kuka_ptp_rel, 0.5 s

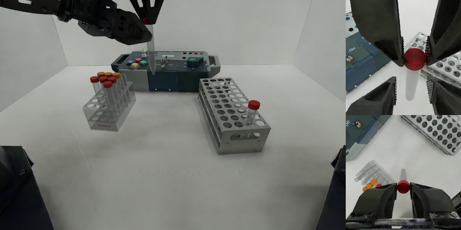R joints 52 20 -15 -2 86 103, 278 62 261, -1 -1 -100, -77 -64 1, 19. L joints -29 -21 65 52 -25 -40, 267 77 230, 57 -69 -44, -77 -64 1, 31. Camera -117 8 313, 80 2 -60, 1 -100 -2

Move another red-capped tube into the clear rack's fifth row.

R: PTP_REL {A1 0.01, A2 -0.08, A3 0.14, A4 -0.02, A5 -0.20, A6 -0.05}
R: GRIP(6.6)
L: PTP_REL {A1 -0.59, A2 1.27, A3 -0.79, A4 -2.42, A5 0.05, A6 2.06}
L: GRIP(5.3)
